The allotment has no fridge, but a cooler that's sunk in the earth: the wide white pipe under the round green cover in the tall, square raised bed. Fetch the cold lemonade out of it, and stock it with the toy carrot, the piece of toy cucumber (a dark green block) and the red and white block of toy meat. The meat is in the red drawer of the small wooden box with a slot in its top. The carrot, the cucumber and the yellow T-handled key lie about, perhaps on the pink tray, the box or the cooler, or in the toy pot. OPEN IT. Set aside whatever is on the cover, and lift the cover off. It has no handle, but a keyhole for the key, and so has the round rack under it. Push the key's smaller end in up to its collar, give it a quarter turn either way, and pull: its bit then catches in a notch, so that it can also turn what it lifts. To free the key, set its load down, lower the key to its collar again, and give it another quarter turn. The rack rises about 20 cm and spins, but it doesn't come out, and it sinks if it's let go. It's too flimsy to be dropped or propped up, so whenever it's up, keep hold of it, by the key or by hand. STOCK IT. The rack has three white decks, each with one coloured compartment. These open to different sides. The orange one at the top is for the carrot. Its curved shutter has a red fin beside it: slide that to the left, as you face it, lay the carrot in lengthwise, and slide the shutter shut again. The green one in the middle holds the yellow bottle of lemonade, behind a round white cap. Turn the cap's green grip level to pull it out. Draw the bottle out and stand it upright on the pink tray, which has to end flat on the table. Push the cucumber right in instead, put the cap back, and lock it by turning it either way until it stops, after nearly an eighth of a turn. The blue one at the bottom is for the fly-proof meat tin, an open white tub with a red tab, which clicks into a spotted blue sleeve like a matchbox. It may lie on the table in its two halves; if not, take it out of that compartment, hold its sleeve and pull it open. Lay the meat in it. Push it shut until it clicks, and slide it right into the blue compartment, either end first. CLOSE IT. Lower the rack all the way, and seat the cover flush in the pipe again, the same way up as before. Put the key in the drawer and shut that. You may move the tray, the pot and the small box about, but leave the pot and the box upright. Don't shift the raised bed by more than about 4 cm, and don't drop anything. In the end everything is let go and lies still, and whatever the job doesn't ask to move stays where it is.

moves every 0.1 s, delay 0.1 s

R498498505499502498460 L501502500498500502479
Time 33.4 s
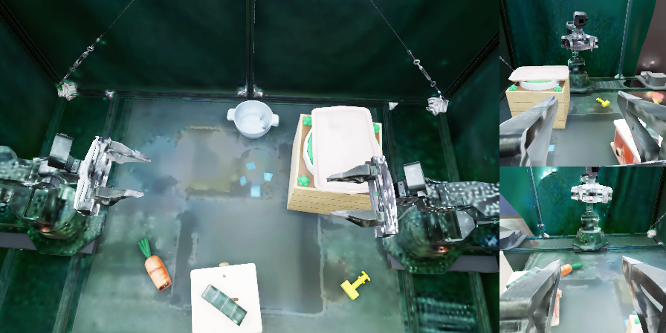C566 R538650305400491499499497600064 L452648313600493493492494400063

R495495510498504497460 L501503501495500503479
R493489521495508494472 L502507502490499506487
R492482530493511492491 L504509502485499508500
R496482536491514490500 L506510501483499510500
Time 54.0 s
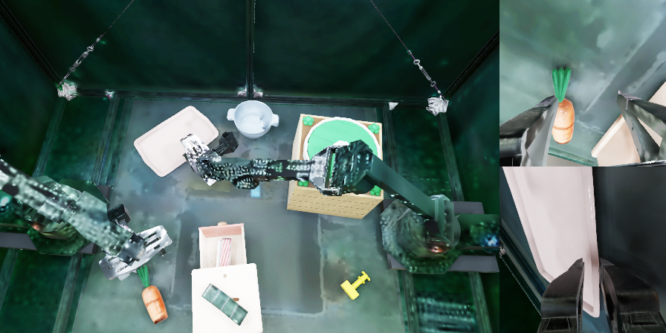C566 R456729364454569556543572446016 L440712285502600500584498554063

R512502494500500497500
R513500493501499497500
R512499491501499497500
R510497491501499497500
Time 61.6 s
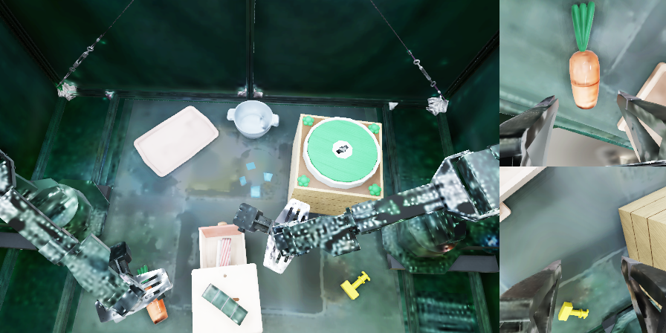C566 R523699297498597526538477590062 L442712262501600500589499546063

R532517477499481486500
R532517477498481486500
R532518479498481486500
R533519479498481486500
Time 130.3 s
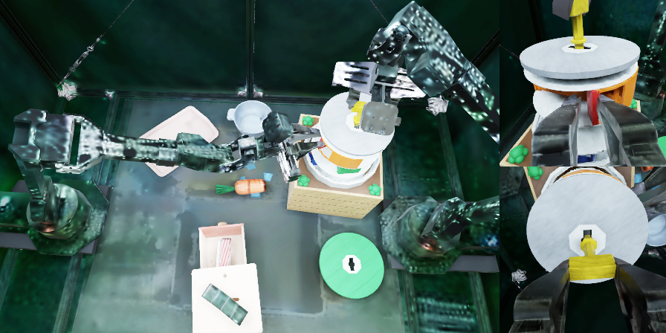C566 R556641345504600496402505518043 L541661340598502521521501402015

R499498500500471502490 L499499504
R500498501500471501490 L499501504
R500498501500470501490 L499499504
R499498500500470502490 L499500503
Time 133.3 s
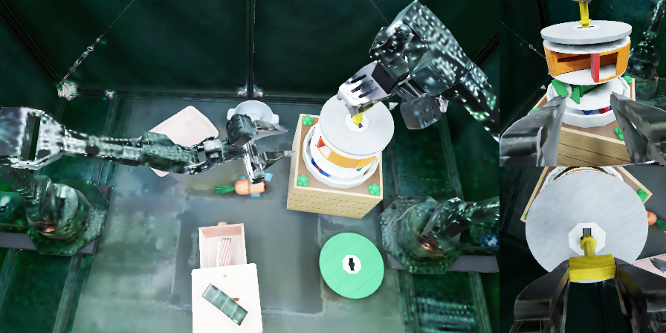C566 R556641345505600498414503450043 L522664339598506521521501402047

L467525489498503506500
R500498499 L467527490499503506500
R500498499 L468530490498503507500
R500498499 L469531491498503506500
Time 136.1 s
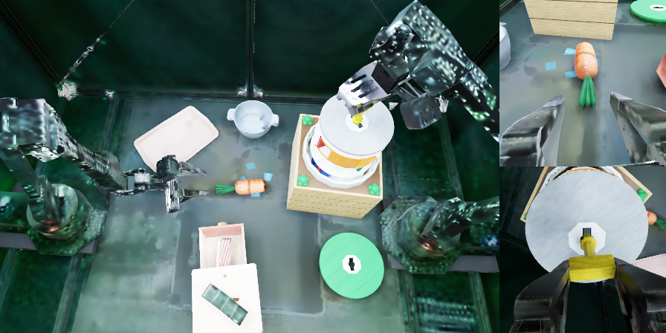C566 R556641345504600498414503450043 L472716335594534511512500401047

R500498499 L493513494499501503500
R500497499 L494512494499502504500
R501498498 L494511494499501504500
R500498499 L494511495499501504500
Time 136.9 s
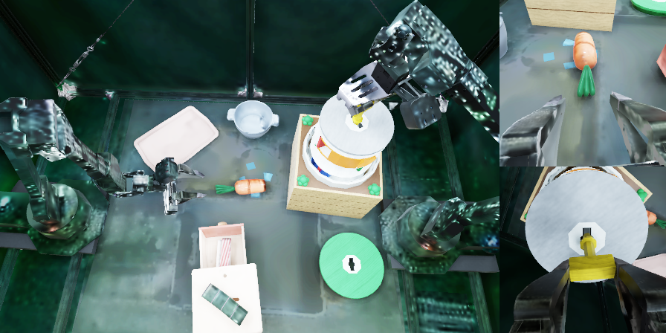C566 R556641345504600498414503450043 L470719335593536511511500401047

R500497499 L500501498
R501498499
R500498499
hold
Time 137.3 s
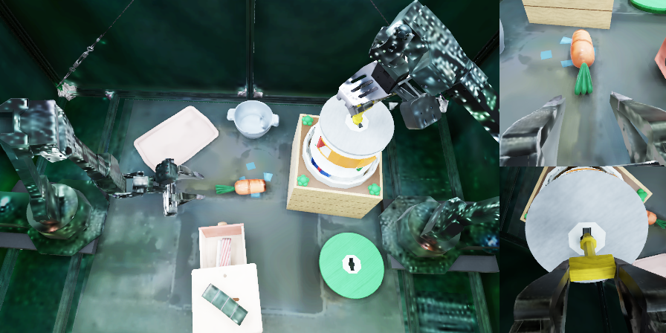C566 R556641345504600498414503450043 L470719334592537510511500401047

R500498498
R500498499
R501498498
R501498498 L503503501
R500498498 L507506502
R500498498 L514511503500502500500
R500498498 L521512505
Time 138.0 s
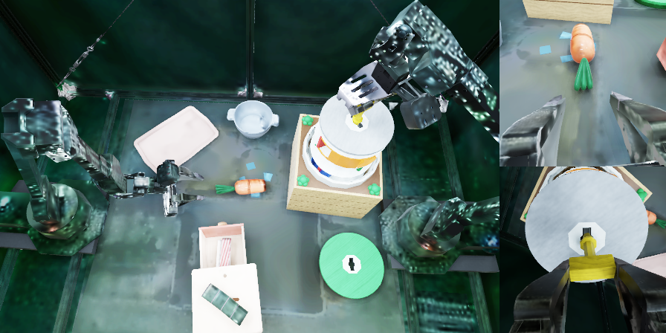C566 R556641345504600498414503450043 L470722334592539510511499401047

R501498499 L518508504
L517505506
L516504506
L515504506
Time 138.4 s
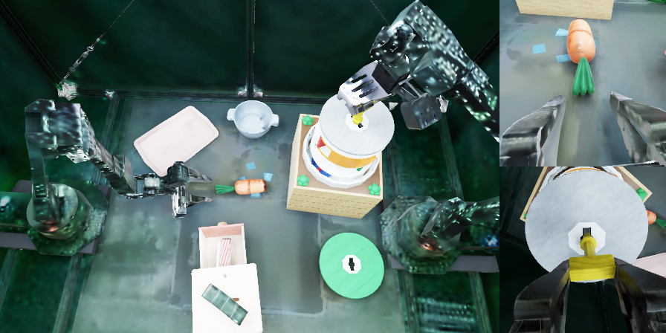C566 R556641345504600499414503450043 L475726335592539508509499400047

L513502504
L511501503
L512500502
L512500502
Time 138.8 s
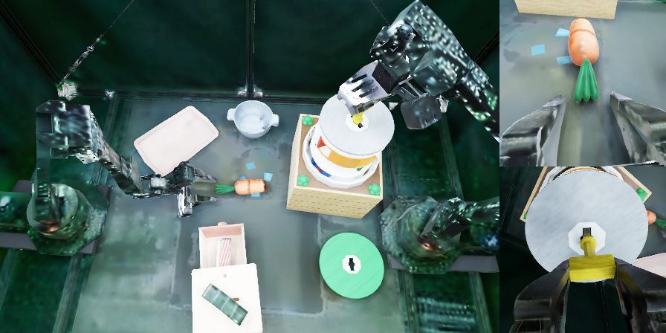C566 R556641345504600499414503450043 L478728335592539508509499400047

L511499502
L511499502
L510499502
L508499501
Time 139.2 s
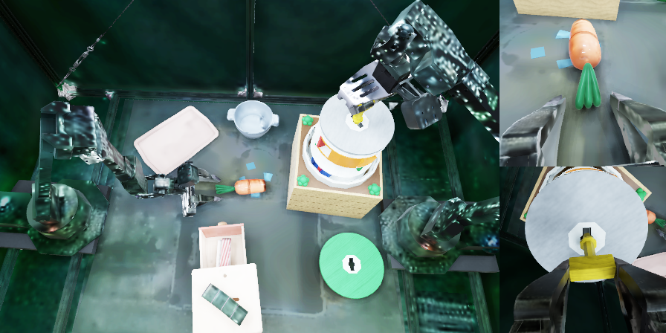C566 R556641345504600499414502450043 L481729336592538508509500400047

L505498501
L504499500
L504499501
L504499500
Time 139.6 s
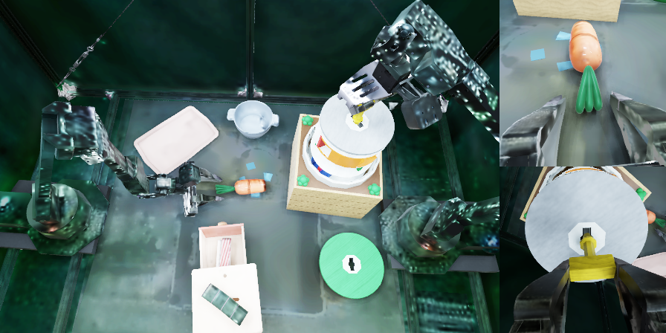C566 R556641345504600499414502450043 L482729336592538509509500400047

L503498500
L501498500500501499460
L501499500500501499460
L501499500500501499466
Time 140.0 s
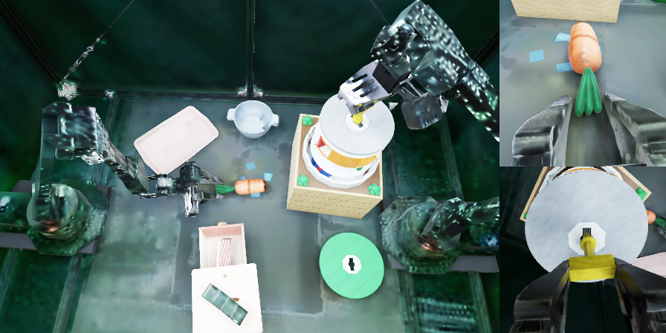C566 R556641345504600499414502450043 L482729336592538508509500400028

L500499501500500499479
L501498501500500499480
L500500502500500500480
L500498502
L500499502
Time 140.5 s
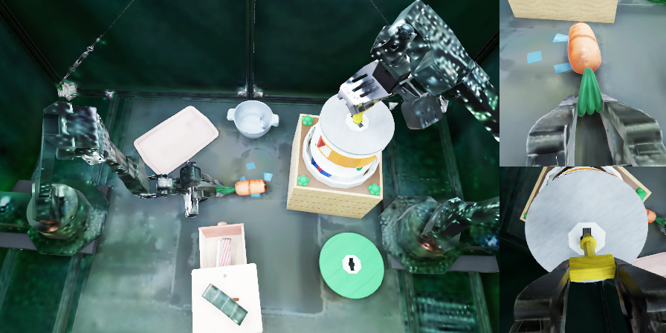C566 R556641345504600499414502450043 L483729335592537507508500400020

L500499502
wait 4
L500496500
L500493500
L500485500
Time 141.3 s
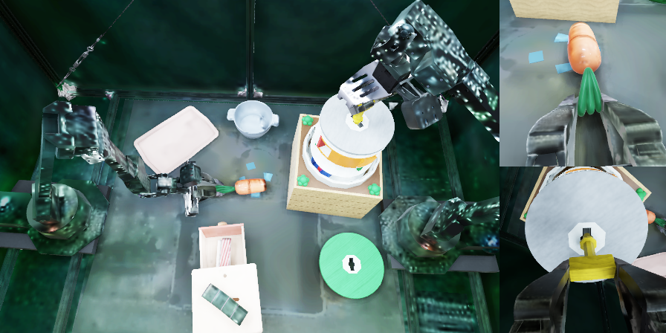C566 R556641345504600499414502450043 L483728336592538507508500400020

L500480499
L499477499
L497478499
L497483499
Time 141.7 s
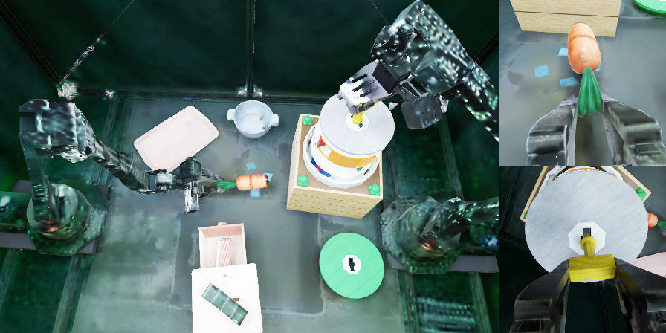C566 R556641345504600499414502450043 L484721336593537508508500400020

L497488497
L496494498
L497498498
L497501497
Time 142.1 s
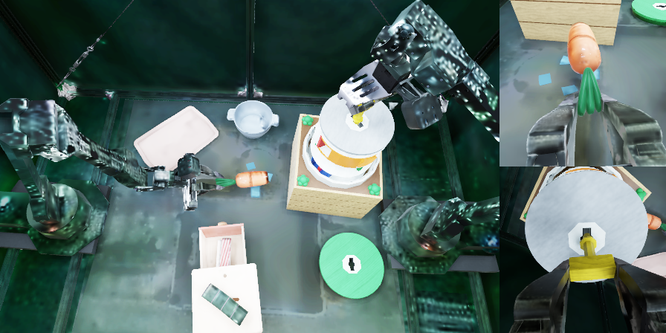C566 R556641345504600499414502450043 L483717336593537508508500400020

L498501497
L498501498
L498501498
hold
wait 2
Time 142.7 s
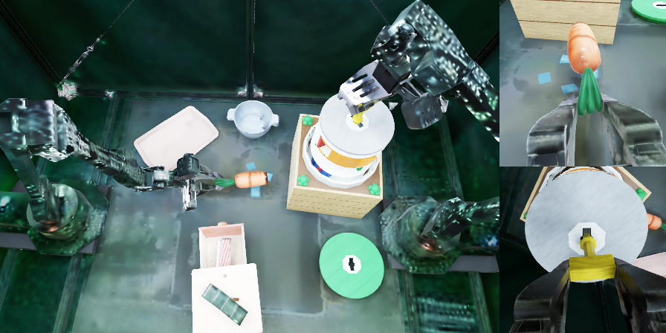C566 R556641345504600499414502450043 L483717336593537508508500400020

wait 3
R500500499500510500490 L501494502
R500500500500520500490 L503486504500501500490
R500500500500529500490 L505475507500503500490
R500500500500533499490 L509466512501504500490
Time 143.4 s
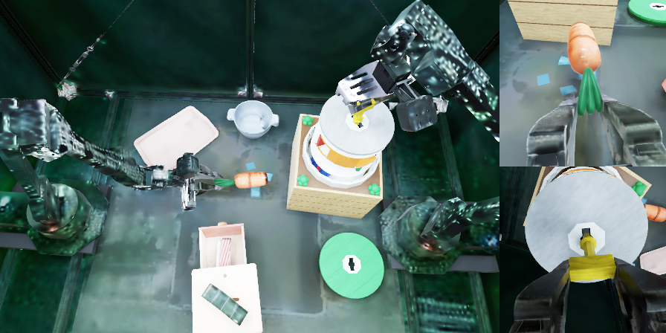C566 R556641345503600498407502464043 L483715336592538506506500400020

R499500499500529500490 L510466515501504499490
R499500499500528499490 L511464515501505499490
R499501500500530499490 L513462516501505500490
R499501500500530499490 L513461517502505499490
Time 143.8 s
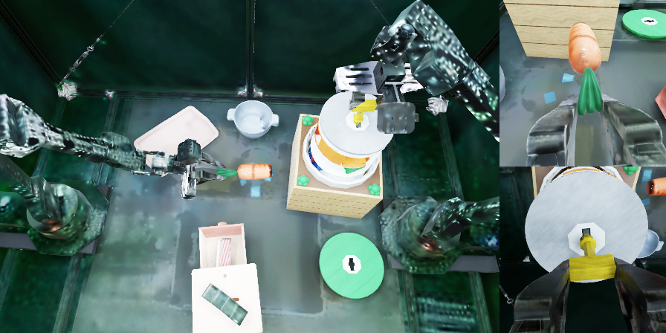C566 R556640345502600498400502503043 L485703339592538500501498400020

R499502500500532499490 L513462518503505499490
R500502500500535499490 L513461519503506499490
R500502499500528499490 L512467517503505500490
R499502499500528499490 L513466519503506500490
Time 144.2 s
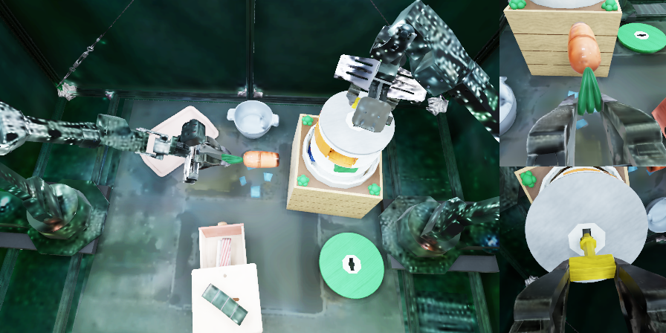C566 R556640345501600498410502543043 L489691343592538494494498400020

R499502499499531498490 L515463519503507499490
R499502500499529498490 L514465520503506499490
R499501500500528499490 L514465521504507499490
R499501499500529499490 L516463522503508498490
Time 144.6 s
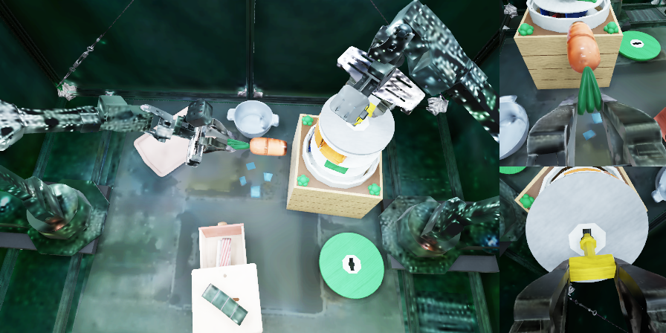C566 R557640345500600497435502576043 L494680348591539486485498401020

R499501500500529499490 L516466523502508499490
R499501499500518499490 L512480518502505499490
R499502500500517499490 L511484517502504499490
R499501500500518499490 L512485517501504500490
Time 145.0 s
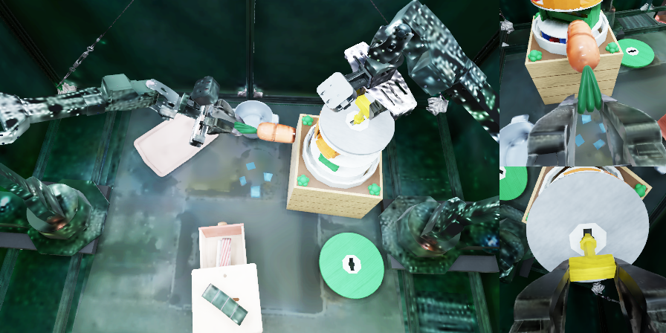C566 R557640345500600498457502590043 L497672353590539479478500403020

R499501500500518499490 L512484518500504499490
R499501500500516499490 L510487517
R499502499499513499490 L509488515501502499490
R499501499499510499490 L508490513
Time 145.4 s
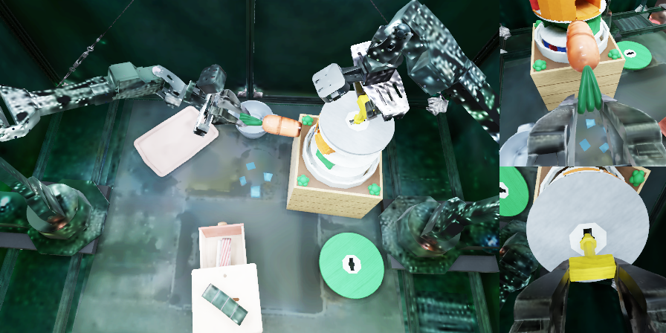C566 R557640345499600498479502598043 L500668356588539474472500404020

R499501499499506499490 L506493511
R499501500500512499490 L506492512500500499490
R499501500500519500490 L506492512500501499490
R499501500500523499490 L507491513
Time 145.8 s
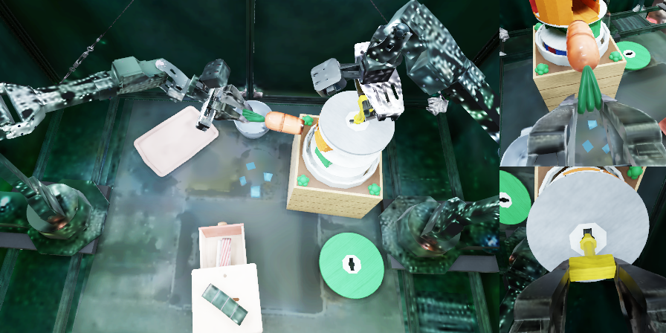C566 R557640345499600498491502600043 L501666357587540472470500405020

R499501500500522499490 L507491513501501498490
R499501499499524499490 L506493510
R499501500499526499490 L504495509
R499501499499517499490 L503496508
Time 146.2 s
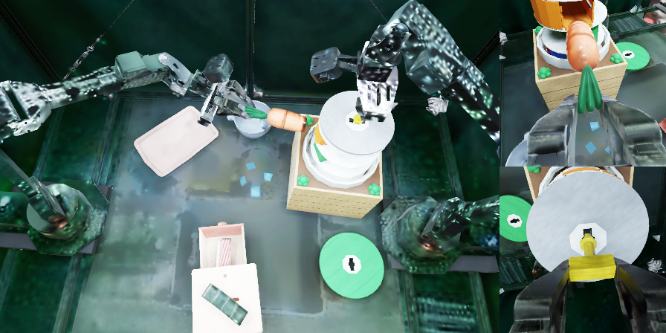C566 R557640345499600499521501598043 L503665359587540470468500405020

R499500499499507500490 L503495508
L503496508
L504495507
L502497506
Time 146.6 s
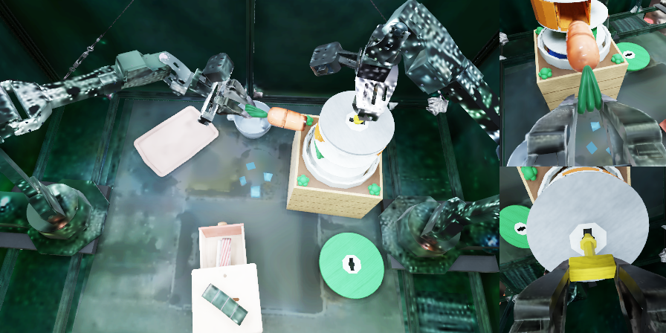C566 R557640345499600499530501595043 L503665359587540471468500405020

L502498504
L501498502
L500499502
hold
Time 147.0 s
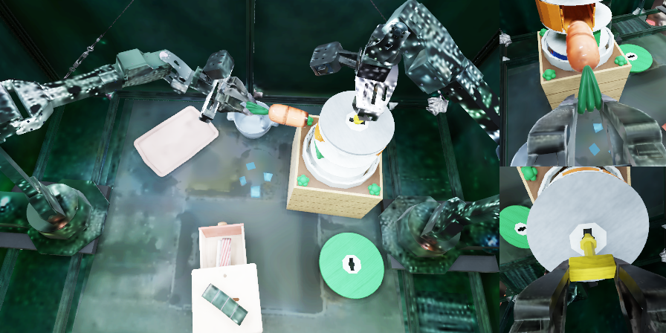C566 R557640345499600499531501595043 L503664360588539471469501405020

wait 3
L501500499
L502499498
L505499496
L508498495
L510498493
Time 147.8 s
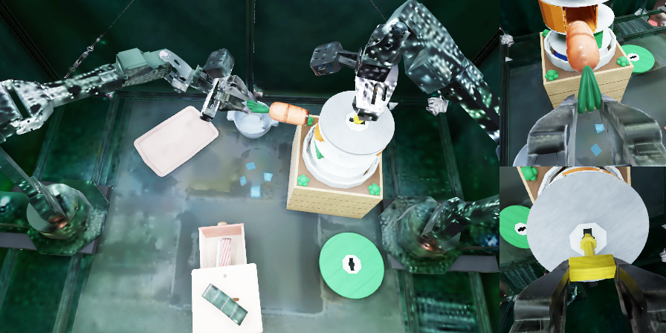C566 R557640345499600499531501595043 L504664361588538473470501405020

L510499491
L508499493
L508501493
L509500494
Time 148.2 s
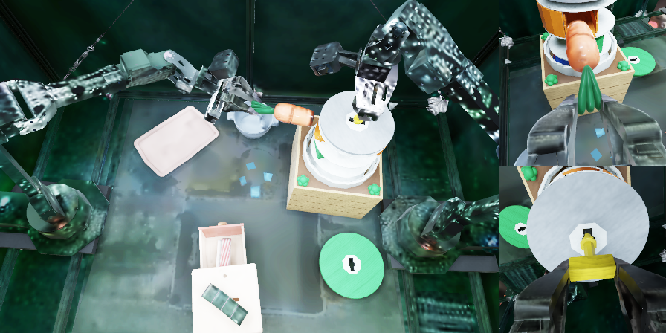C566 R557640345499600499531501595043 L507663360588538473470501405020

L507500494
L505501495
L505501495
L503500495
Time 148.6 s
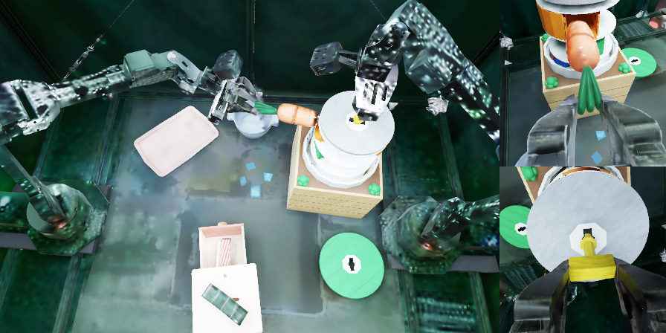C566 R557640345499600499531501595043 L508663360588538473470501405020

L502500495
L502500495
L502500495
L502500495
L501500496
hold
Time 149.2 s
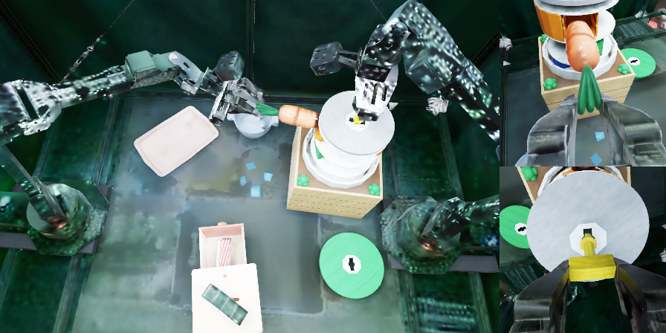C566 R557640345499600499531501595043 L509663359588539472469501405020

hold
hold
L501501499500501500490
hold
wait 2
